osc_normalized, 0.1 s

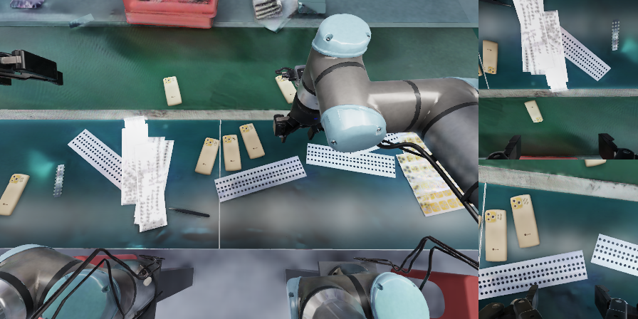R 381 -147 205, 0 0 -100, 13 -99 0, 67. L 375 371 422, 46 1 -89, -2 100 0, 87. Camera 75 1 766, 39 0 -92, 1 -100 0

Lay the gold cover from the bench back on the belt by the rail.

[-0.009, -0.055, 0.035, 0.000, 0.000, 0.000, -0.54, 0.000, 0.000, 0.000, 0.000, 0.000, 0.000, -0.99]
